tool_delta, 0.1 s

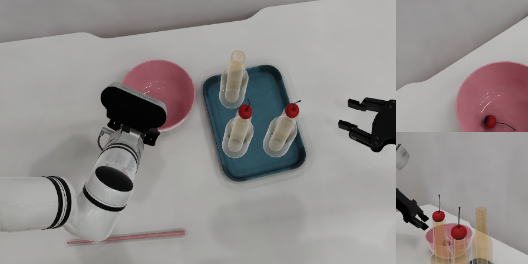R 259 839 306, -85 31 44, 46 0 89, 35. L -110 911 326, 2 79 61, 91 24 -35, 34. Camera 1033, 0 95 31, 100 0 0

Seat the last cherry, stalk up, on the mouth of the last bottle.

R500500500500500500499 L499500501500489506499
